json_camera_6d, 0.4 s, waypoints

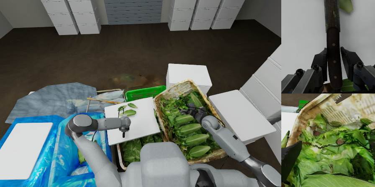R 371 115 1118, -26 -25 93, 94 -28 19, 100. L -158 361 1227, -12 50 86, 99 10 8, 21. Camera 1622, -1 -62 -78
{"right": {"position": [0.371, 0.115, 1.118], "rotation": [-0.216, -0.926, -0.309, 0.940, -0.282, 0.191], "gripper": 0.100}, "left": {"position": [-0.158, 0.361, 1.227], "rotation": [0.043, -0.863, 0.503, 0.992, 0.097, 0.082], "gripper": 0.021}}

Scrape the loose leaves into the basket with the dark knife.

{"right": {"position": [0.371, 0.115, 1.118], "rotation": [-0.216, -0.926, -0.309, 0.940, -0.282, 0.191], "gripper": 0.100}, "left": {"position": [-0.191, 0.346, 1.251], "rotation": [-0.281, -0.824, 0.493, 0.953, -0.181, 0.242], "gripper": 0.000}}
